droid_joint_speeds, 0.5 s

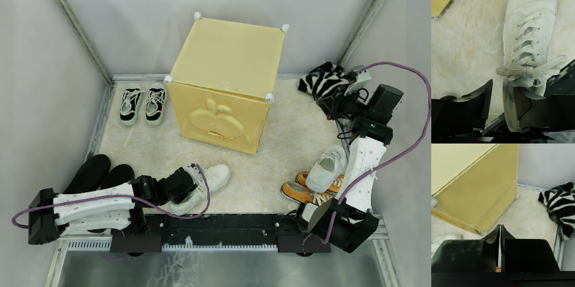R joints -29 66 68 -28 -52 -13, 332 -337 330, 86 43 -27, 40 -90 -16, 0. L joints -69 52 29 -36 -23 -9, 130 140 80, 55 -31 -78, -72 -65 -25, 37. Camera -172 -5 945, 49 2 -87, 0 -100 -2

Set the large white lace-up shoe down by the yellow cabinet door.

[0.00, 0.00, 0.00, 0.00, 0.00, 0.00, 1.00, 0.02, 0.02, -0.04, 0.04, 0.00, 0.02, 0.56]
